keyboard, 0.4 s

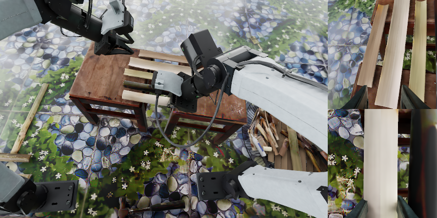R 48 455 221, -45 89 9, 12 -3 99, 28. L -80 375 362, 74 65 15, 4 17 -98, 34. Camera 714, 5 92 39, 100 -6 0

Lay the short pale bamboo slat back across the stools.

R> x11 L> d5 f6 s2 k1 e1 x1
